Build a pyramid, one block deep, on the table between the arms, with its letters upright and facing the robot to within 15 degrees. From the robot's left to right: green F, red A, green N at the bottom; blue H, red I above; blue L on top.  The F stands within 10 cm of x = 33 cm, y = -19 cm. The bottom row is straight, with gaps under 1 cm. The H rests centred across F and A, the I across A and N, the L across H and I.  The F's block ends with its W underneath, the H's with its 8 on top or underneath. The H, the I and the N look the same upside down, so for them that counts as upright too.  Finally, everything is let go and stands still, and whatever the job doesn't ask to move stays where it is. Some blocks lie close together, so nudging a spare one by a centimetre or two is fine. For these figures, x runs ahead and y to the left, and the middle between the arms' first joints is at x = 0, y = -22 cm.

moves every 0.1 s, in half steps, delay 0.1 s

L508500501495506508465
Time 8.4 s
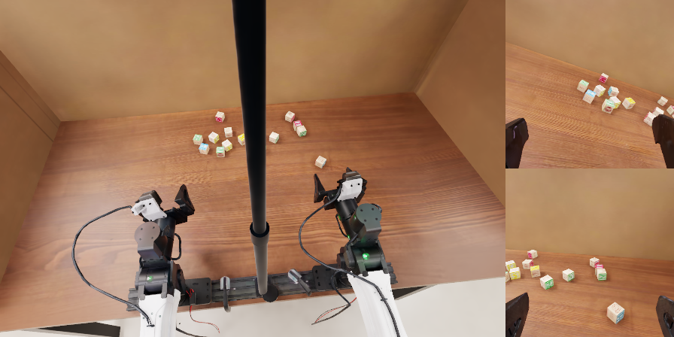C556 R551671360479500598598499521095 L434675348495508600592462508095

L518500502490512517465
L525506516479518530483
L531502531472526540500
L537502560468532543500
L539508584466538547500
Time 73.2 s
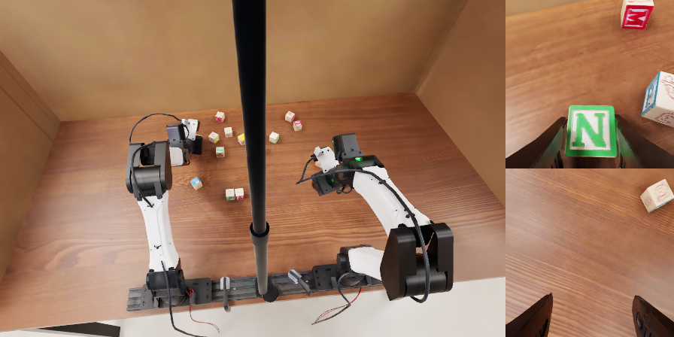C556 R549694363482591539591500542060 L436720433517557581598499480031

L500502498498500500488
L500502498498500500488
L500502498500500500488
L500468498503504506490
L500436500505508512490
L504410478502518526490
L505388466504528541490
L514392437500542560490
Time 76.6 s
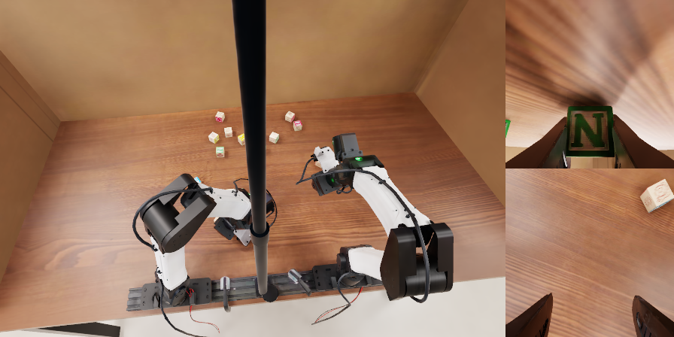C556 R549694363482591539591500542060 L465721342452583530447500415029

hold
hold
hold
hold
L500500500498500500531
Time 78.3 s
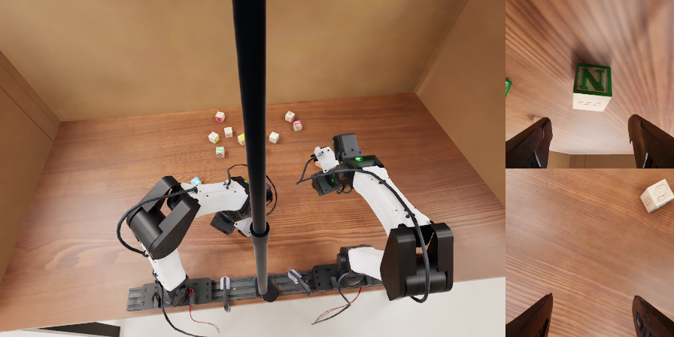C556 R549694363482591539591500542060 L465712342456587520467505406059

L524476506513394445506
L527476513513392443500
L531474515515390441500
L523478508513390445500
L516484497509392449500
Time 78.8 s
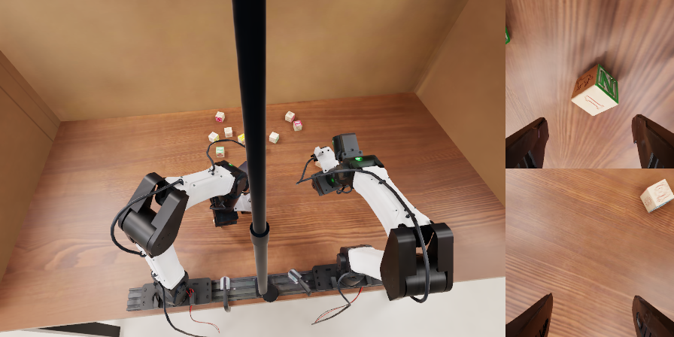C556 R549694363482591539591500542060 L465711342474597502533511406064

L512486499510404455500
L508490497510414461500
L506516497507434472500
L503542494502448480500
L499552490497466488500
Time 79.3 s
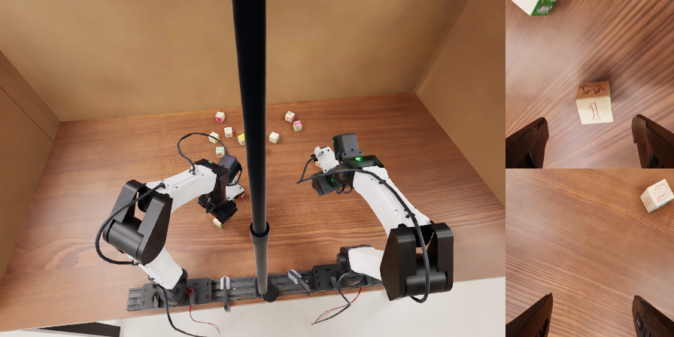C556 R549694363482591539591500542060 L465712344495600502578505437064

L499552488495478491500
L501538490495488493500
L501522492494492495500
L502510496496494496500
L502504498499496494500
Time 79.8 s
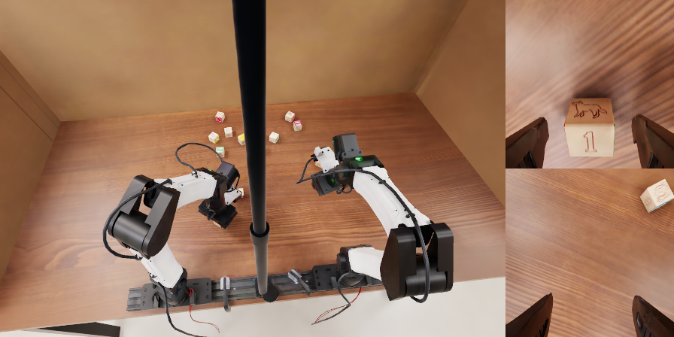C556 R549694363482591539591500542060 L465720342498600500584502445065

L502502498501496494500
L502502498500496496500
hold
hold
hold
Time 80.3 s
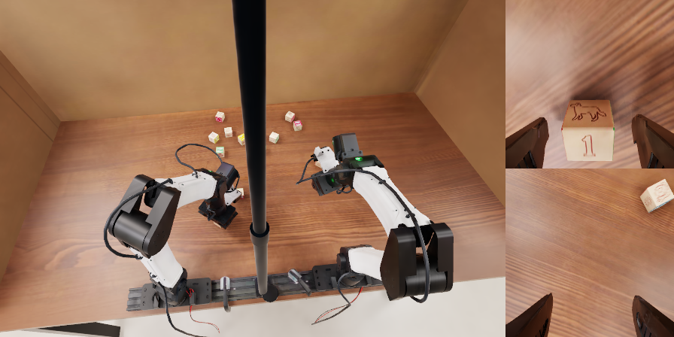C556 R549694363482591539591500542060 L465721342498600500584501446065

hold
hold
hold
hold
L500496500500500498460
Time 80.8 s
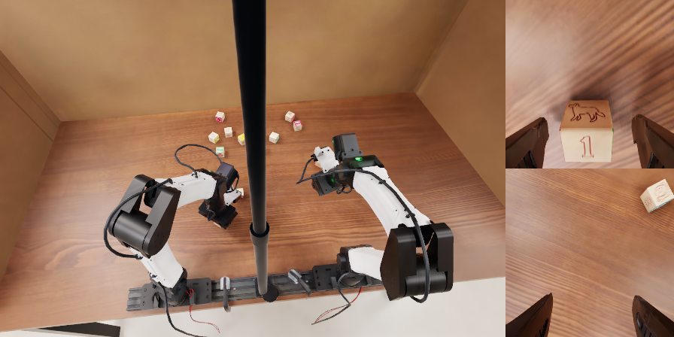C556 R549694363482591539591500542060 L465721342499600499585500447065

L500496500500500498460
L500496502500500500472
L500496500502502500486
L500496502502502500487
L500496502502502500487
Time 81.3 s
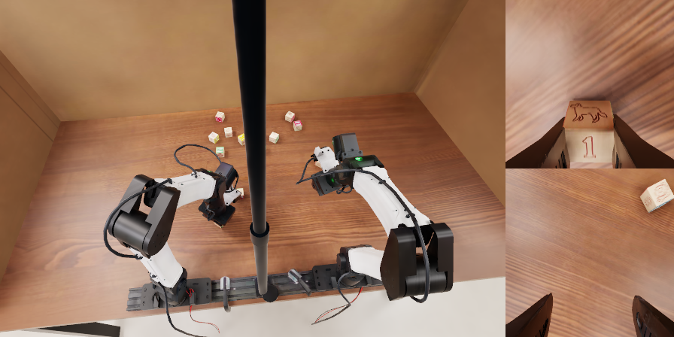C556 R549694363482591539591500542060 L465721342500600499585500448030

L509470509506508499490
L519442516510516497490
L531410531510532497490
L546388548512546495490
L572406573508572497490
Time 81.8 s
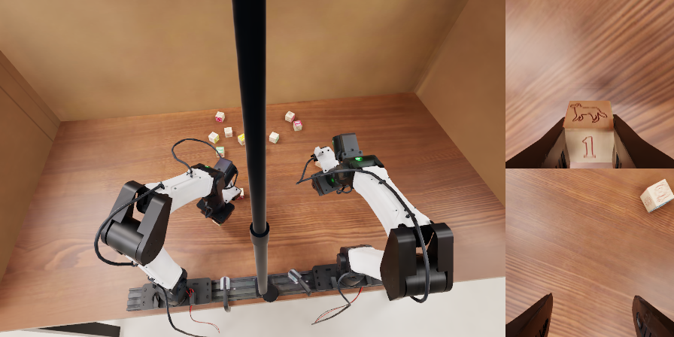C556 R549694363482591539591500542060 L466712342500600499582500442030

L590430587504590500490
L601466604500598504490
L597494605497600506490
L588504596502588504490
L583504584504578502490
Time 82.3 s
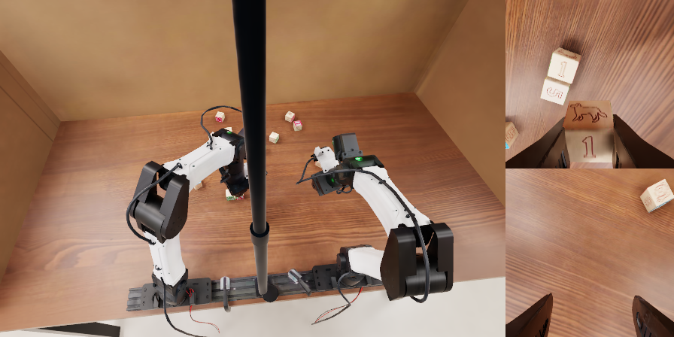C556 R549694363482591539591500542060 L482700361501600501544500410030

L565520560504556500490
L548538543504540500490
L525570516498524504490
L512590499495516506490
L505590488493512507490
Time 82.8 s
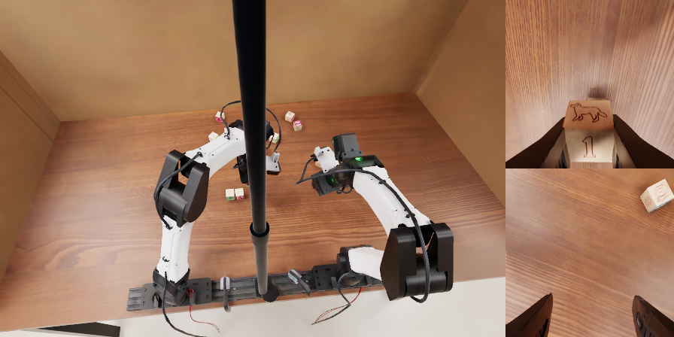C556 R549694363482591539591500542060 L491705372503600504519503402030

L500588478489510509490
L503566484491508507490
L503546486493508507490
L505534488493508505490
L505530488495508506490
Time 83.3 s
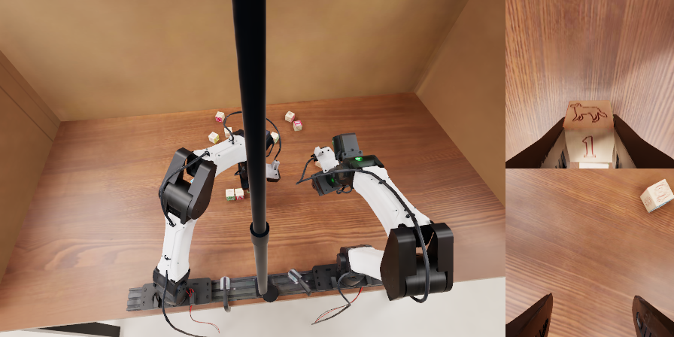C556 R549694363482591539591500542060 L491714371501600502518502402030

L505530488495508506490
L505530488493508505490
L505528488495506506490
L505522492495506506490
L502510496
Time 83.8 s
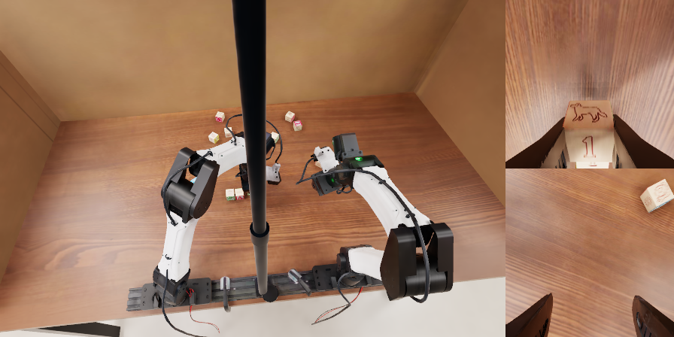C556 R549694363482591539591500542060 L492717370500600500516500401030

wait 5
L502498502
L502498504
L502498504
L502496504
L502496504
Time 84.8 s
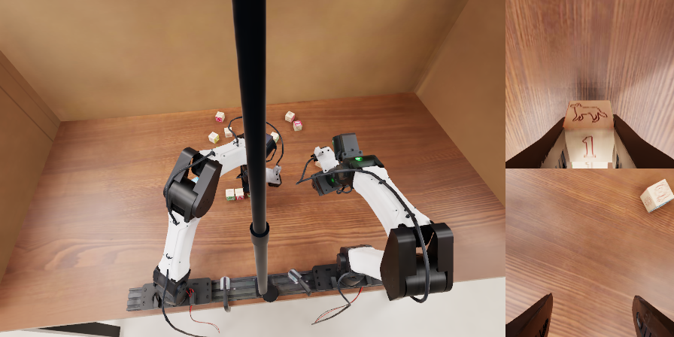C556 R549694363482591539591500542060 L492718369499600499514499401030

L502498502
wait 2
L495484508504498496490
L490466517509496495490
L483470514509496495490
L479474512509496495490
L473478510509496495490
L471484507507496495490
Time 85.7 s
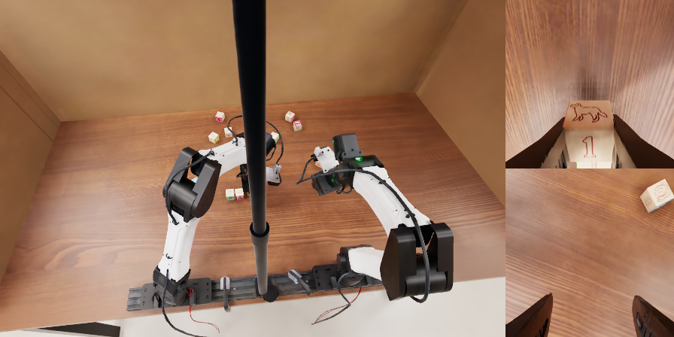C556 R549694363482591539591500542060 L491717370500600500515500401030

L472506497500496500490
L477524492496498502490
L481522492
L481520492
L489518489
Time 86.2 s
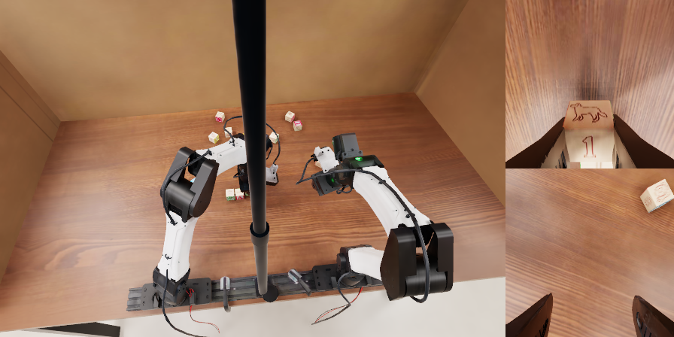C556 R549694363482591539591500542060 L490718371500600501515501401030

L495516484496502502490
L495516486
L491516487
L491516487
L491516487
L491516487
L491516487
L493512489
L496508496
L498504498
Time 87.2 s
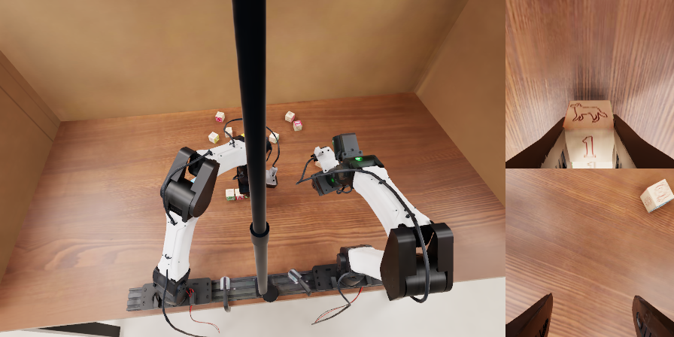C556 R549694363482591539591500542060 L489720369499600499514500401030

hold
hold
hold
hold
L500500500500498500531
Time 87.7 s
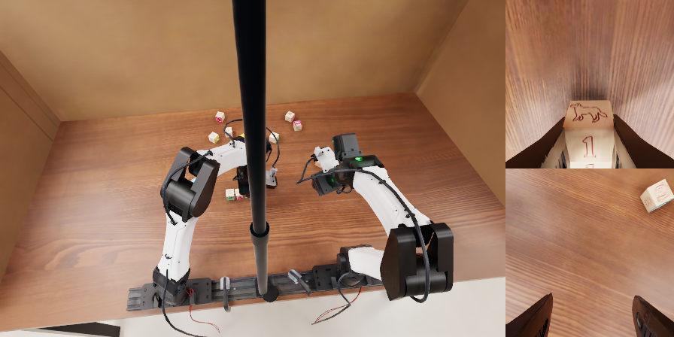C556 R549694363482591539591500542060 L489721369499600499514499401030

L500500500500500500531
L500498500500500500519
hold
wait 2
R510492499504506500500 L511464507505494492500
R520482500508512501500 L523428512507490487500
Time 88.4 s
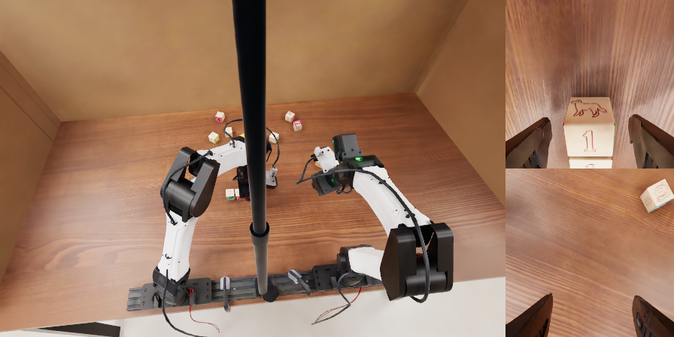C556 R549694363482591539591500542060 L489721369499600499514499401059

R560482498508532499500 L544394520510482477500
R597488495504550498500 L569362536519474466500
R632510488496566500500 L607362564533464449500
R648526483490574499500 L630380574540458439500
R632528480490566501500 L638442571536452441500
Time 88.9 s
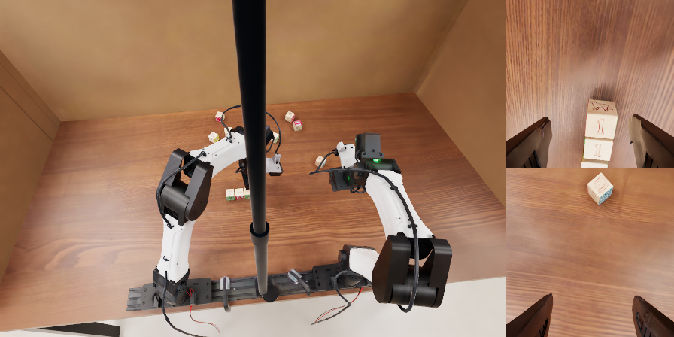C556 R565691365493589546599500515060 L497708375513599509526505404059

R608526480490556501500 L627490556525448448500
R568520486494536499500 L624504550521446448500
R541512492496524500500 L618514547517444445500
R518508496498512498500 L623502556521444442500
R512508497498508498500 L627488564524444440500
